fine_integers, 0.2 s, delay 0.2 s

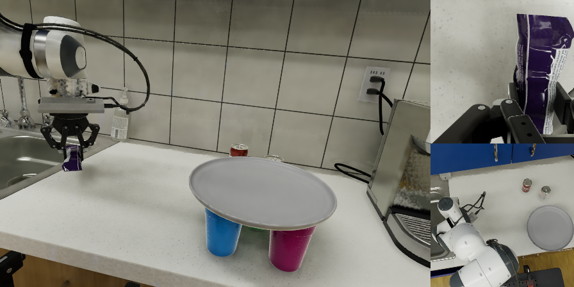R 540 233 56, 1 1 -100, -65 76 0, 36. Camera -28 -254 333, 94 16 -30, 19 -98 9
53970,23307,5612,-10845,29339,17,3618

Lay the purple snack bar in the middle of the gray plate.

52994,22874,7113,-10761,29528,71,6
